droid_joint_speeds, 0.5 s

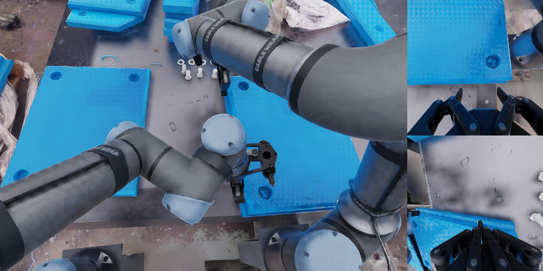R joints -64 -117 -90 -86 95 -65, 523 -146 85, -38 -10 -92, 92 -2 -38, 0. L joints -129 -91 -130 -42 77 51, 215 -144 90, -5 -26 -96, -100 3 4, 87. Camera 61 6 753, 41 -9 -91, -10 -99 5

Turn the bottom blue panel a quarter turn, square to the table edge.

[0.04, -0.03, 0.06, 0.01, 0.01, 0.05, 1.00, 0.21, 0.25, -0.18, -0.11, 0.03, -0.08, 0.10]
